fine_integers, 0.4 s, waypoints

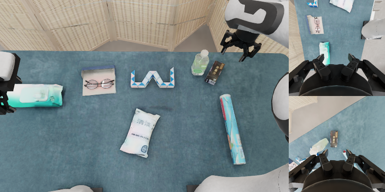R 542 -370 186, -12 8 -99, -50 -87 -1, 65. L 325 382 323, 1 0 -100, -100 0 -1, 85. Camera 67 0 903, 39 -1 -92, -3 -100 0
54225,-36989,18560,-29801,7907,2175,6509,32455,38192,32338,-22187,22099,-69,8490

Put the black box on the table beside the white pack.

58253,-37392,6490,-29588,8700,2542,6492,32454,38193,32337,-22188,22110,-58,8490
